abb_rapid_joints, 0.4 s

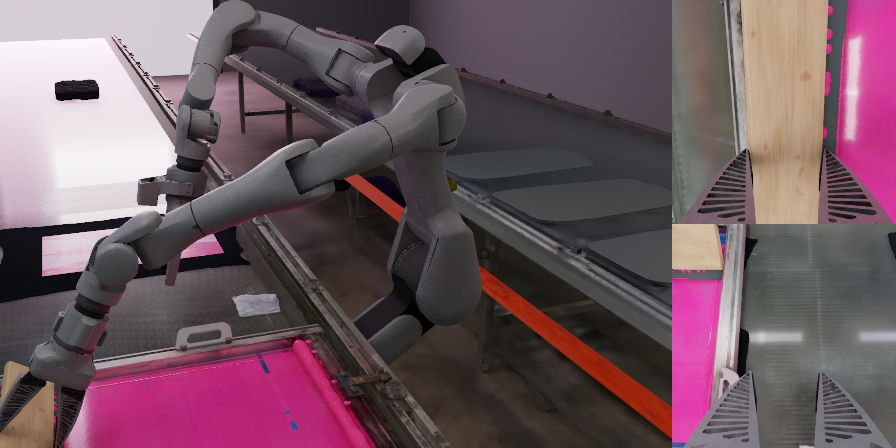R joints 51 -36 -134 -115 169 -12 -52, 361 -109 154, 25 0 -97, 0 -100 0, 82. L joints -13 24 115 -42 -19 16 -37, 654 287 61, 51 6 -86, -86 3 -51, 90. Base. Camera 534 1480 833, -32 -88 -34, -94 34 0
T_ROB_R: MoveAbsJ [51.4,-35.8,-134.4,-114.8,169.0,-12.4,-52.3], vmax, fine, tool0;
T_ROB_R: g_MoveTo 82.4;
T_ROB_L: MoveAbsJ [-12.9,24.4,114.5,-41.6,-19.4,15.9,-36.7], vmax, fine, tool0;
T_ROB_L: g_MoveTo 90.5;
Set_base [0.0,0.0,0.0];

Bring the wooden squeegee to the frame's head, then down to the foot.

T_ROB_R: g_MoveTo 84.2;
T_ROB_L: MoveAbsJ [-18.2,34.4,116.8,-61.8,-21.2,23.9,-37.3], vmax, fine, tool0;
T_ROB_L: g_MoveTo 84.0;
Set_base [-0.1,-0.2,0.0];
